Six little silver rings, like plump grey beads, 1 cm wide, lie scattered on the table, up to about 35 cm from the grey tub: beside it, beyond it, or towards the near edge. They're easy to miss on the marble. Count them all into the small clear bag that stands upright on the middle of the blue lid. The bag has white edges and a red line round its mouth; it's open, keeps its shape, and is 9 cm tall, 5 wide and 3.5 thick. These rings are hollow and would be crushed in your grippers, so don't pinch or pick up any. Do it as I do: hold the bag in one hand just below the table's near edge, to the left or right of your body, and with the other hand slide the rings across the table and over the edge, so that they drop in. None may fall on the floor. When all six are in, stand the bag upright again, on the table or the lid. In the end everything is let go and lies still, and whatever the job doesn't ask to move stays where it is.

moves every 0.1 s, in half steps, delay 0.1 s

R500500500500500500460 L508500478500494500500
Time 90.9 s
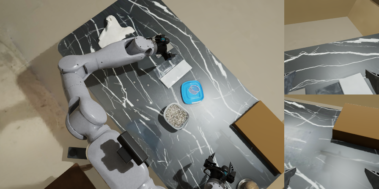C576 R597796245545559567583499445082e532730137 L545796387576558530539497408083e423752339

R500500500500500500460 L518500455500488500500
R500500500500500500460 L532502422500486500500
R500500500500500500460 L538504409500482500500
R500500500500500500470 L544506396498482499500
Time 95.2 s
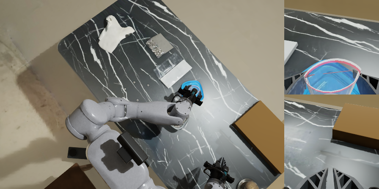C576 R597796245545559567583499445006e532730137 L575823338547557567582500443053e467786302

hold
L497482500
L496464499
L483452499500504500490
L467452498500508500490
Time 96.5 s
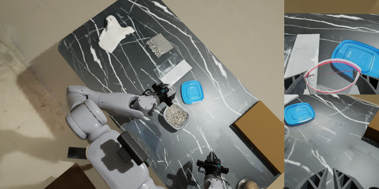C576 R583800253518566573597499477006e542727141 L539813334565556550562498421053e420775315

R424528553483440499500 L400506491502520504490
R421530553483438499500 L406504491500520503490
R421530553483438496500 L410508489500520506490
R419530552484438494500 L415508489500518506490
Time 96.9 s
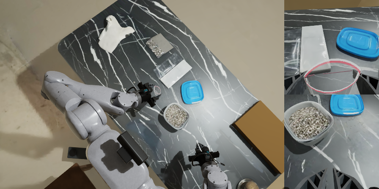C576 R568806264489574566598498519006e560723153 L521813333572556541551498414052e403752325

R416530552484436494500 L415508483502516504490
R419532552484436491500 L413510479500516506490
R419530555486436488500 L405512464500514506490
R417528555488438490500 L398514453499512507490
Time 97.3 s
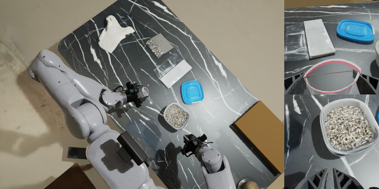C576 R552812273468582548581498558006e576719176 L506812330576554535542499409052e404726336

R415528554489438488500 L395516438498506509490
R418530554490436487500 L399514433498500506490
R415530554492436485500 L410514421496492505490
R417530555494436485500 L417516419496486505490
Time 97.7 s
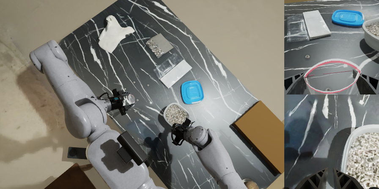C576 R539817282459587528554498584006e582717202 L489813321577555533539500408052e411716341

R415528554496436483500 L426514411495482503490
R418528554496438483500 L428514408495480503490
R414528555500438484500 L431514408495478503490
R414530555500438484500 L433514409495476503490
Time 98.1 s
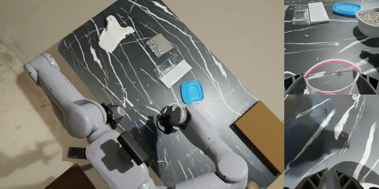C576 R522823293463593505508498600006e575718235 L474814303572555542550500413052e399728330

R414530553503436484500 L439514417496478502490
R414530555506436484500 L444516424496482502490
R415530551504438485500 L457538440497486503490
R416530550504440485500 L466558453497488503490
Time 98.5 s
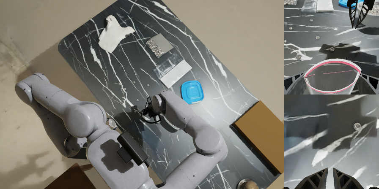C576 R507829304474596493465497593006e560720257 L463817288566556551561500421052e388738314

R432524540506452490500 L487570476499494502490
R446520530506464492500 L499576492e490532447
R474512515502482494500e477530512 L506578505e496532452
R488504505501494498500e500530497 L502580510
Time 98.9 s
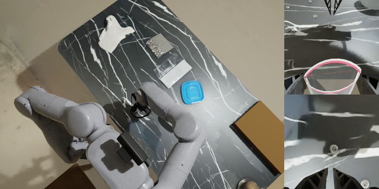C576 R496833311484598491438498578006e545724268 L461831284564557552564499423052e386746303

R493500502 L506578508
L508578509
L506562508
Re509520492 L505548507
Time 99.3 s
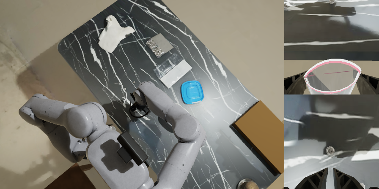C576 R495833312484598491437497578006e545727268 L461847285563557552564499423052e387753296

Re508520494 L503526503
R494502498 L502508501
L500500497
hold
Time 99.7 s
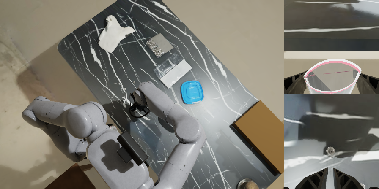C576 R494833312484598491437497578006e546730267 L462851286563557553564500423052e388756294

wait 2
R500514500 L503500500
R498528499 L504500501
R500530497 L506500505
R500526497 L506500505
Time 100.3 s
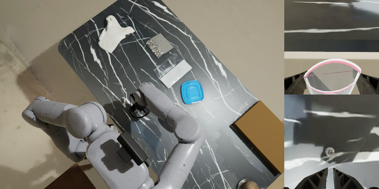C576 R494836312484598491437497578006e546731267 L462851286563557553564499424052e389756295

R500516500e501530493 L506500508
R500506500e505528491 L506500508
R498504499 L505500507
R500504497 L502500504
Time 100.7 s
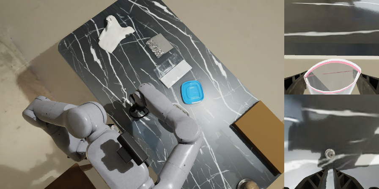C576 R494838312484598491437497577006e546735266 L463851286563557553564499424052e389757295

R500504497
R500504497
R500504497
R500504497
R500504497
R500504497
R500504497
R500504497
R500504497
R500504497
R500504497
R495500493
R491496489
R486498486
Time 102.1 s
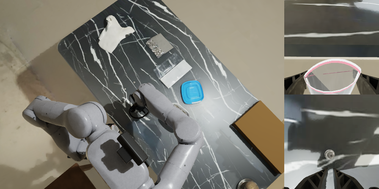C576 R494838311484598491437497578006e546736266 L463851287563557553564500423052e389757295

R488498490
R483498486e502516494
R477498481497500500500e504522493
R460500466493502505500
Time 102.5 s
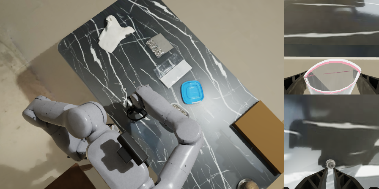C576 R491838309485598491437497578006e546737265 L463851287563557553564500423052e389757295

R451500461494502508500
R442500451490502512500
R437500447487502515500
R440500450488504514500
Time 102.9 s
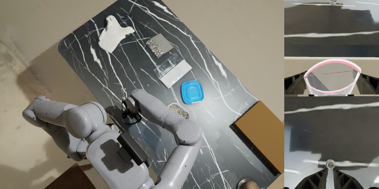C576 R481838300479597485439498579006e546741264 L463851287563557553564500423052e389757295

R445500453491504511500
R451500461494504510500e500532487
R456500465495502509500e499532486
R460500466496502505500
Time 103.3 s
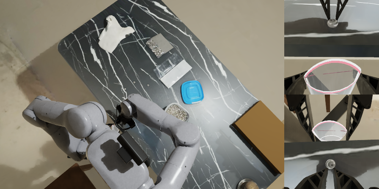C576 R471838292471594481441498581006e546745263 L463851287563557553564500423052e389757295

R460500466
R471486478
R483474486
R494480498e505502497
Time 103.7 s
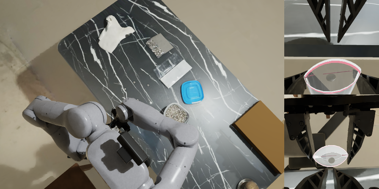C576 R464836287470593480441499581006e545748262 L463851287563557553564500423052e389757295

R500492500e504506495
hold
hold
hold
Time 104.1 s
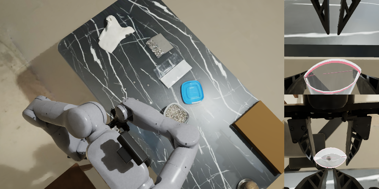C576 R464835287470593480441498581006e545748262 L463851287563557553564500423052e389757295

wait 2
R505492522505486497500
R509486545514472493500
R513482577525458489500
R517484591529450488500
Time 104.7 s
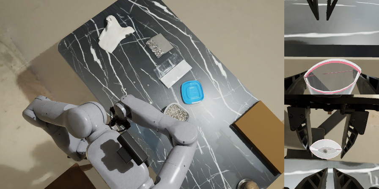C576 R465834290474595481434496575006e543746264 L463851287563557553564500423052e389757295

R520490601532448490500e460478526
R521496602532446490500e467488517
R517500598529450496500
R514504595531450500500
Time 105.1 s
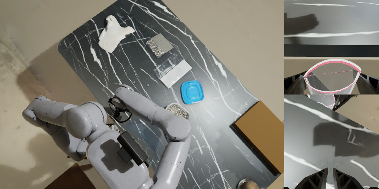C576 R469832312485599497408487538006e536740269 L463851287563557553564500423052e389757295

R519508576526460501500
R516510555518472500500e495516496
R510506529508486499500e498520496
R499504504
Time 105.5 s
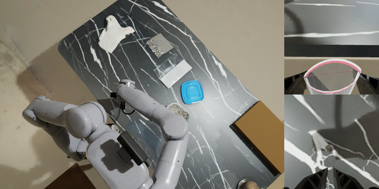C576 R472833326484598509402483511006e533740270 L463851287563557553564500423052e389757295

hold
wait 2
R498514499
R497526497
R498528490
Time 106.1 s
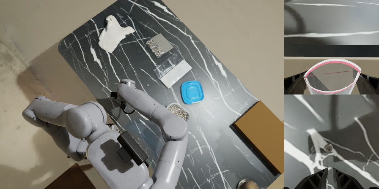C576 R472834327483598509402482511006e533741270 L463851287563557553564500423052e389757295

R496522489e500534487
R497512485e509534484
R491506477
R495500469496502502500
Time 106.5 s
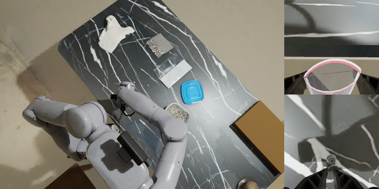C576 R472838325484598509402483510006e533747268 L463851287563557553564500423052e389757295

R498500465493504499500
R499500449487508500500e518524481
R496500436483510501500e519530477
R492500423478518505500
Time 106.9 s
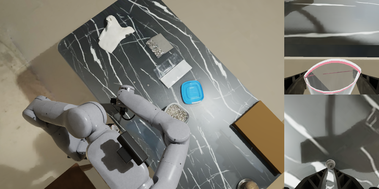C576 R472838316485599503402484516006e536749266 L463851287563557553564500423052e389757295

R496500421476524503500
R492500425476534503500
R490500428476542503500
R482500438479542506500
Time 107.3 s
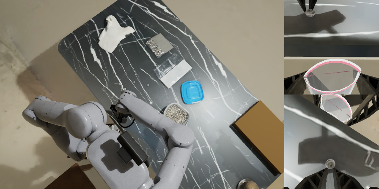C576 R470838301482598490409487539006e540754261 L463851287563557553564500423052e389757295

R480500446481538507500
R475500450484524507500
R471500454488514508500
R476486469493506505500e506492502
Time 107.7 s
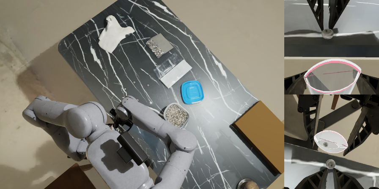C576 R466838290474595483420489560006e543759257 L463851287563557553564500423052e389757295

R486474483e508478512
R498480496
R498492499
hold
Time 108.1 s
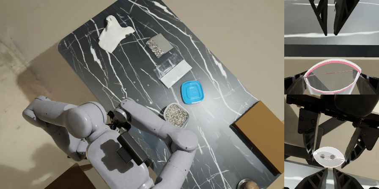C576 R464835287472594482422489561006e544757257 L463851287563557553564500423052e389757295

hold
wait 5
R514496514501500498500
R525492529504500498500
R545486559508500496500
